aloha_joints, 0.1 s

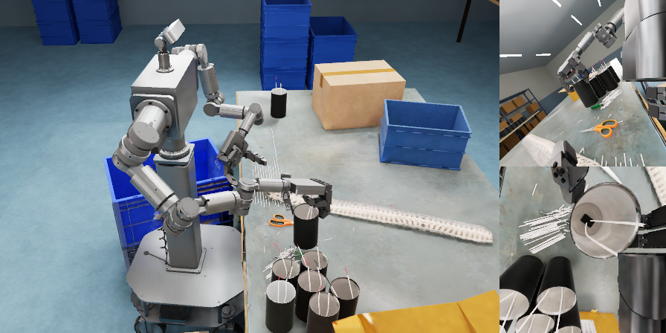R joints 144 -67 11 67 -29 -20 -107, 563 -269 197, -3 -28 -96, -96 27 -5, 65, tips -103 -29 156, -148 -115 142, -125 -135 147, -52 -80 42, -34 -101 42. L joints -100 -89 -82 80 -58 -105 22, 340 60 171, 84 -54 4, -54 -83 11, 136, tips -106 18 158, -181 165 134, -158 188 136, -47 83 41, -29 104 40. Camera 503 -1621 1325, -9 82 -56, 99 11 0
[-1.740, -1.554, -1.437, 1.403, -1.018, -1.832, 0.385, 0.81, -0.106, 0.018, 0.158, -0.181, 0.165, 0.134, -0.158, 0.188, 0.136, -0.047, 0.083, 0.041, -0.029, 0.104, 0.040, 2.509, -1.165, 0.199, 1.167, -0.500, -0.341, -1.866, 0.40, -0.103, -0.029, 0.156, -0.148, -0.115, 0.142, -0.125, -0.135, 0.147, -0.052, -0.080, 0.042, -0.034, -0.101, 0.042]

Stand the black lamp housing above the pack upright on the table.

[-1.740, -1.554, -1.437, 1.403, -1.018, -1.832, 0.385, 0.81, -0.106, 0.019, 0.158, -0.180, 0.164, 0.134, -0.158, 0.188, 0.136, -0.047, 0.083, 0.040, -0.029, 0.104, 0.039, 2.552, -1.135, 0.138, 1.255, -0.477, -0.176, -1.904, 0.34, -0.103, -0.030, 0.155, -0.148, -0.115, 0.142, -0.125, -0.135, 0.147, -0.052, -0.080, 0.042, -0.035, -0.101, 0.042]
